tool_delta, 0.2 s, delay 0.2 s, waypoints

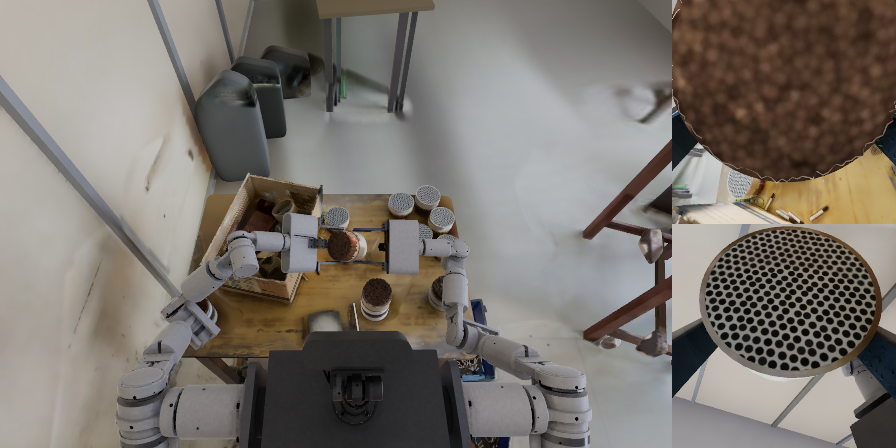R 57 1023 595, -99 -11 -4, -2 47 -88, 86. L 2 1032 601, 80 54 26, -3 47 -88, 92. Camera 1362, -1 84 55, 100 1 0

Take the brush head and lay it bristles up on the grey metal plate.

R500500500500500500508 L501500500499501500496
